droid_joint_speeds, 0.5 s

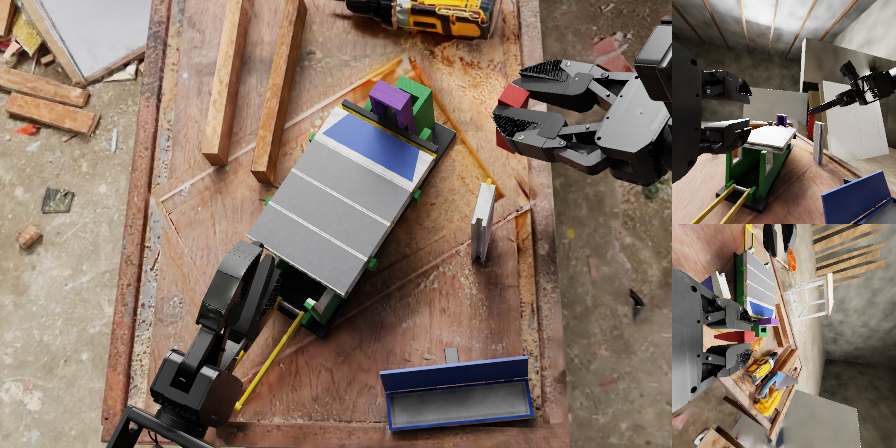R joints -13 -77 46 -114 -59 -2 1, 469 -218 164, 70 57 -42, 63 -77 0, 22. L joints -43 62 -101 -119 -35 29 36, 399 70 160, 75 -66 -2, -4 -2 -100, 30. Camera 141 -52 849, 36 5 -93, -29 -94 -17

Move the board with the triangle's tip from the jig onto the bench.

[0.00, 0.00, 0.00, 0.00, 0.00, 0.00, 0.00, 0.93, 0.17, -0.23, 0.05, 0.48, -0.07, -0.14, 0.20, 0.64]
